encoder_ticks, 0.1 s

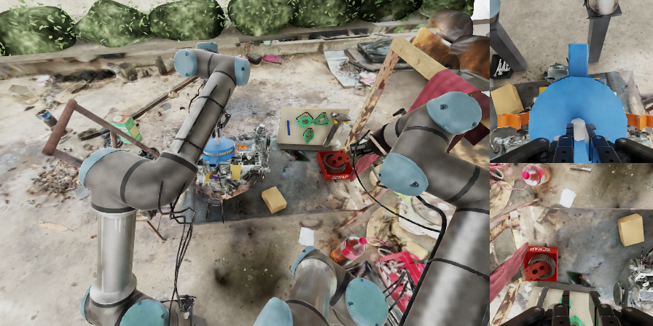R joints 45 -127 111 -96 -70 -42, 375 -362 419, 48 0 -88, -2 100 -1, 25. L joints 63 -54 38 -53 -100 -18, 600 99 339, -39 1 -92, 12 99 -4, 16. Camera -43 26 924, 63 -4 -77, -8 -100 -2
2562,605,3314,961,1249,1570,25,2766,1437,2479,1443,914,1847,16

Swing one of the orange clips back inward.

2562,605,3314,961,1249,1570,25,2770,1471,2400,1493,913,1852,0
